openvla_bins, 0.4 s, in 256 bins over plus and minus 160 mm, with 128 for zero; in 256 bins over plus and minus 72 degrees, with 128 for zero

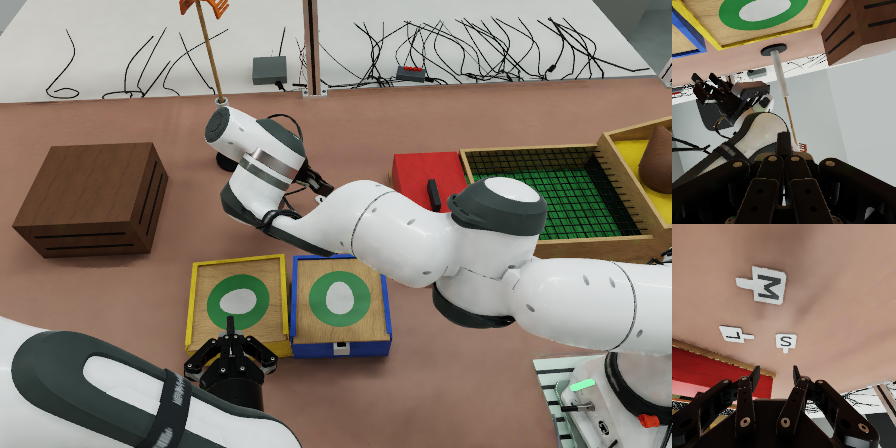R -33 -100 1043, 50 21 84, -61 -61 51, 58. L -160 154 651, -22 -60 77, -96 -1 -29, 0. Camera 869, 0 -60 -80

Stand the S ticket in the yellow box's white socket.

129 143 148 128 128 129 169 117 108 127 133 159 68 1
